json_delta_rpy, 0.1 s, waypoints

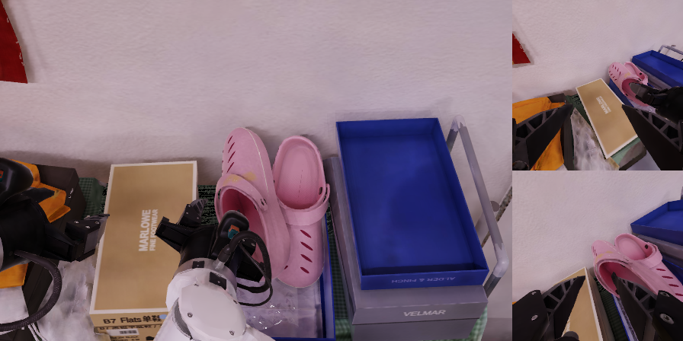R 638 99 179, 91 -4 -40, -22 -88 -41, 51. L 583 267 271, 71 -34 -62, -42 -91 1, 88. Camera 177 40 861, 62 0 -78, 1 -100 0

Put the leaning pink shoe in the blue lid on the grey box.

{"right": {"position": {"x": -0.2, "y": 1.7, "z": -1.0}, "rotation": {"roll": 0.0, "pitch": 0.0, "yaw": 0.1}, "grip": 0.57}, "left": {"position": {"x": 0.2, "y": -0.2, "z": 0.2}, "rotation": {"roll": 0.1, "pitch": -0.1, "yaw": 0.0}}}
